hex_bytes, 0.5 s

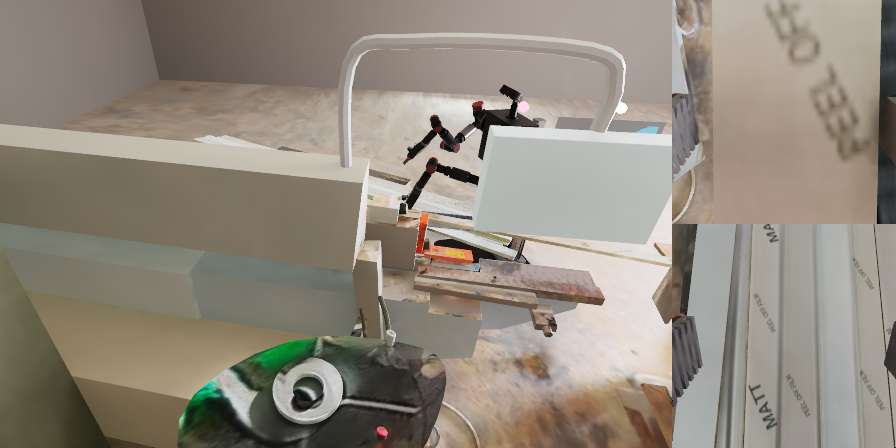R 451 1072 2373, -47 83 31, 57 1 82, 70. L 379 1171 1932, -35 93 14, 36 0 93, 69. Camera 1412, 0 55 84, 100 0 0

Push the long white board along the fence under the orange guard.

8008008008008008000007EB7FF835800800800000
